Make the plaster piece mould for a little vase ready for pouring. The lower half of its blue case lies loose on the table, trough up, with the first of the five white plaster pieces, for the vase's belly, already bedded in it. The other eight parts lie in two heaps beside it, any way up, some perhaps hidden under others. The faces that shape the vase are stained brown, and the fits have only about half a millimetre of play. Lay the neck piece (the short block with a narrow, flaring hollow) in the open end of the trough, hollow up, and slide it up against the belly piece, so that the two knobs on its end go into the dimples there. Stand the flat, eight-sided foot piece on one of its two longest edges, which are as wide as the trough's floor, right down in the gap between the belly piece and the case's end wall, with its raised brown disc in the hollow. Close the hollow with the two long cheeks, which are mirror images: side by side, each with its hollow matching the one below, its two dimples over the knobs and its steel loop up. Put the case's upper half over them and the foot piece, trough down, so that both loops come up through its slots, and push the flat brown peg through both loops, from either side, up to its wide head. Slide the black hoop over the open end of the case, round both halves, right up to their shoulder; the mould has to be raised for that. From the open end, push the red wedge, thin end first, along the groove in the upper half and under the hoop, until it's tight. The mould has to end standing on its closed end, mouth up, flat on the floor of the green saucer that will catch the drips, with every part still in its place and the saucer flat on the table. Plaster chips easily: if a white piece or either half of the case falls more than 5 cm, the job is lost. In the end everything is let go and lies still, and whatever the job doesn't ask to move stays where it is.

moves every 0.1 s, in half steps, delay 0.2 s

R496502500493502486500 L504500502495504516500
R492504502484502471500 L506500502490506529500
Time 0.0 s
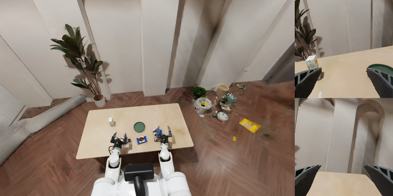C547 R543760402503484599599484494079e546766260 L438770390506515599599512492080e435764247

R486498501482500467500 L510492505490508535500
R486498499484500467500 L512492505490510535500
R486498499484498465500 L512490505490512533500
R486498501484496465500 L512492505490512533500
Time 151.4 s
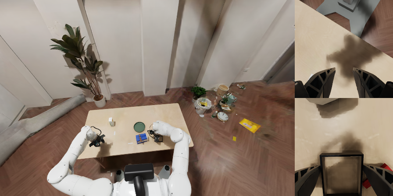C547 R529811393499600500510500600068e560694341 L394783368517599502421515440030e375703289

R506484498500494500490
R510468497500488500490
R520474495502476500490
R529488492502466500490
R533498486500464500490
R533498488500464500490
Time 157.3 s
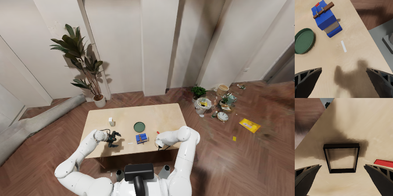C547 R551802383531587539423499563079e566679337 L437787378558580515483530406079e379710295

R492502496523498481500 L559510514489480477500
R491506487513498487500 L546508507491488483500
R491508485513498487500 L544508507491486483500
R496502494523500481500 L559506516487480477500
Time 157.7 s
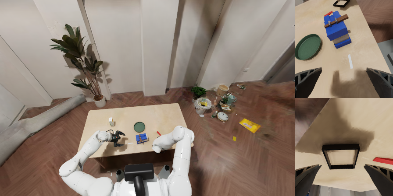C547 R550803382538579548422500562079e559683340 L447788380566573517496526403079e381715297

R493510488513496487500 L548510507489488483500
R494508492 L544510509489488483500
L557506515485482477500
L546508507489490483500
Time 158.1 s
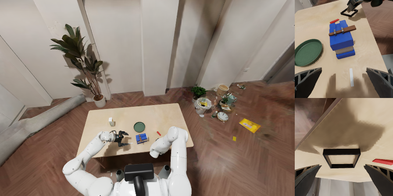C547 R549803381544571555421500562079e553687342 L458789383575564520512516402079e384720300

L544512509489490483500
L551510513487486479500
L548512507489490483500
L522524503492494492500
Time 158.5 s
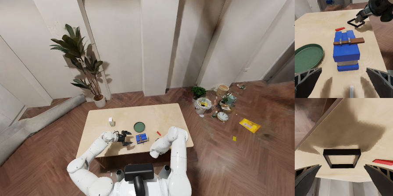C547 R549803381544571555421500562079e553687342 L467790385580556521521507402079e387724302

L510532505496496496500e518528501
L508534502498498496500e518528501
Re488494501 L508528500
Re488494501 L504524500498498498500
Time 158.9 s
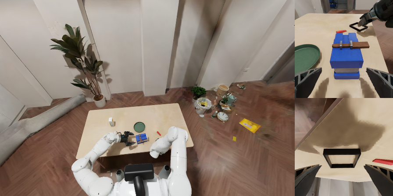C547 R549803381544571556421500562079e552687342 L471796386582552522524503403079e391729304

L504520500
L504518498498498498500
L506516498
L504518498498500498500
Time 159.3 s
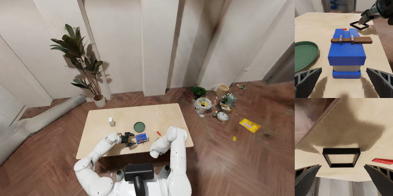C547 R549803381544570556421500562079e551687342 L471799386583552523525502403079e393731304

L504514500
L502510498
L502504498
L502504498
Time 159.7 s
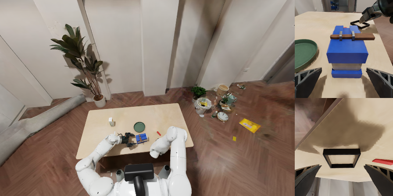C547 R549803381544571556421500562079e551687342 L472801387583551522525501403079e395732305

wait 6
R509516513 L520508503498498498500
R521532523500502502500 L542516506500498496500
R519524517 L534514504
R515518511 L526516504
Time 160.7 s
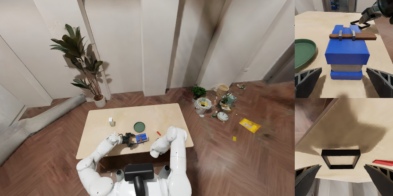C547 R551806383543571556421500562079e552688343 L476803387584550523526500403079e396734306

R509516513 L523516509
R511516513 L530516508
R508512508 L518512507
R508510506 L514510505
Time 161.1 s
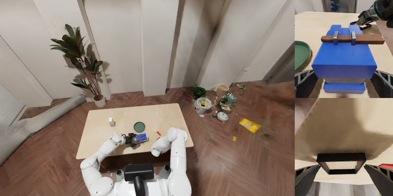C547 R553809385544571555422499562079e553691343 L482806388584549523526500403079e400736308

R508508506 L512508505
R508508506 L514508505
R506508506e490504501 L512508505
R504504504e488500501 L512508505
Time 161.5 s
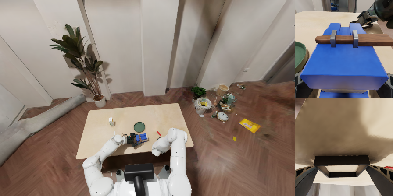C547 R554810386544571555422500562079e553692343 L484807389584549523526500403079e403737309

L510508505
L508506504
L504504502
hold
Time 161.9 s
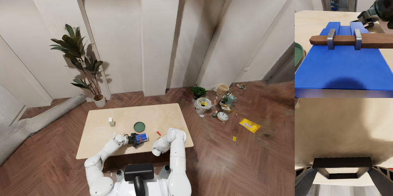C547 R554811387544571555422500562079e552693343 L487809389584549523526500403079e405738310

hold
hold
R500500500500500500460 L500500502500500500460
R500500500500500500460 L500500502500500500460
R500500500500500500460 L500500500500500500460
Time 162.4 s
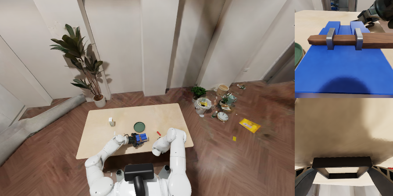C547 R554811387544571555422499562068e552693343 L487809390584549523526500403066e405738311

R500500500500500500460 L500500500500500500460
R500500500500500500460 L500500502500500500460
L500500502500500500460
hold
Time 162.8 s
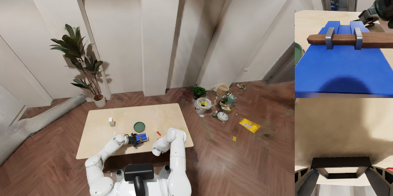C547 R554811387544571555422499562068e552692343 L487809390584549523526500403065e406739310

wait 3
R490484501496502508490 L498494500502500492490
R480466503493504518490 L498490500505500484490
R467462508490506529490 L496488500503500478490
R461472512488508535490 L498486502503500478490
R459474514488510535490 L498490504503498488490
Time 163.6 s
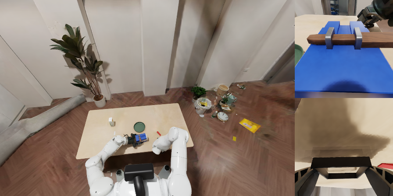C547 R551807387536579550423495564068e557687341 L486808389588541523525500403065e406740310

R459476512488510535490 L500494504
R457478512486510537490 L500496502
R459478512486512535490 L500496502
R461478514486512533490 L500496502
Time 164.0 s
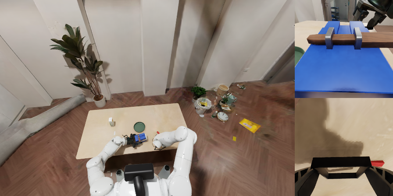C547 R542804388517591538430483570068e567681338 L486807389590537524526500403065e407741309

R461482512484512535490 L500496502
R461484514482512535490 L500496502
R461486512482512533490 L500496502
R461488510480512531490 L502496502
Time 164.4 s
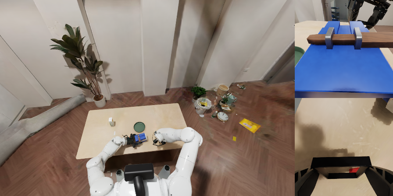C547 R533800389496596526441477577068e573681335 L486807389590537524526500403065e407741309

R461492508480512531490 L502496500
R461494512480512531490
R461496508478512531490 L502496502
R461498510476512531490 L502498502
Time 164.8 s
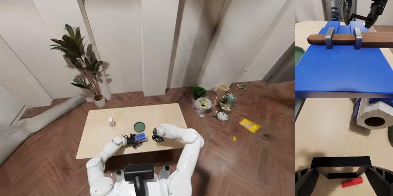C547 R523798391473596511454477586068e575686334 L486807389590537524526500403065e407741309

R461500508476510531490
R461502508476510529490
R460504506474510529490
R476506505485506515490e490542505
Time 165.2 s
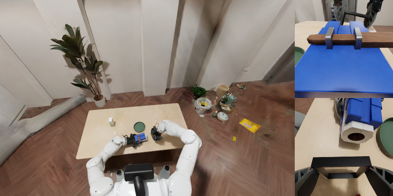C547 R515796392452588497465484592068e574693336 L486807389590536524526500403065e407741309

R480506503487504513490
R472502500483504519490
R476504505483506517490
R484506501490504507490
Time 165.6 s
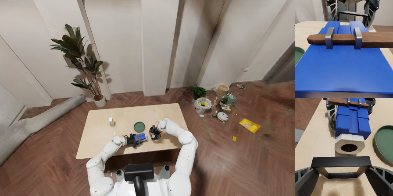C547 R510796393443582490469490595068e571700337 L486807389590536524526500403065e407741309

R488504501494502508490
R484500501491502510490
R484502501489504509490
R482502501489502509490
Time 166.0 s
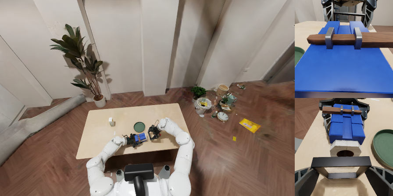C547 R508797394438577486472495596068e568705338 L486807389590536524526500403065e407741309

R484502501489502511490
R486502501492502508490
R494504500
R496502498
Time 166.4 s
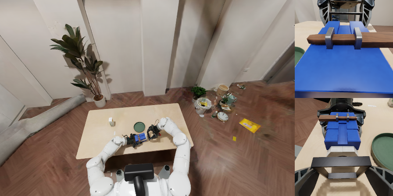C547 R505797394433572482474500597068e564710339 L486807389590536524526500403065e407741309

hold
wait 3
R496504502500502502490
R492508504498502504490
R490508501
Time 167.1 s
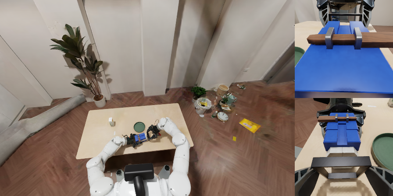C547 R504797394432571482475500597068e562711339 L486807389590536524526500403065e407741309

R488506499
R490502499
R490500499
R494500498
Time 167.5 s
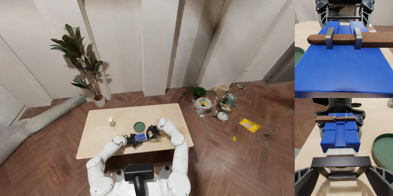C547 R502798394431570482475501597068e561713339 L486807389590536524526500403065e407741309

R496500494
R498498494
R498498494
R502500496
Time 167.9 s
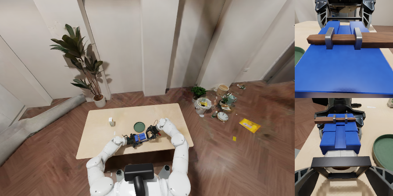C547 R501798393431570482475501597068e562712339 L486807389590536524526500403065e407741309

R504502496
R498502496
R494502498
R492502496
